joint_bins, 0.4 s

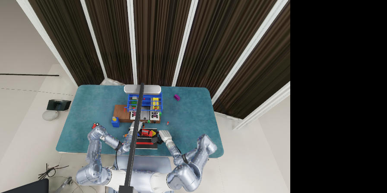R joints 46 -87 -4 -114 -45 76 -26, 315 -112 69, -17 72 -67, 97 24 0, 33, tips -22 96 109, -39 123 133, -34 77 77, -48 82 64, -65 80 58. L joints -72 -102 -13 -99 11 76 40, 389 9 53, -8 -49 -87, 99 -16 0, 55, tips -4 91 126, 11 134 149, 13 82 72, 32 78 72, 49 80 66. Camera -93 -35 1273, 56 3 -82, 5 -100 0

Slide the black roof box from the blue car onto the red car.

128 128 128 128 128 128 128 48 128 128 128 128 128 128 128 128 128 128 128 128 128 128 128 128 121 130 137 130 126 126 153 128 128 128 128 128 128 128 128 128 128 128 128 128 128 128
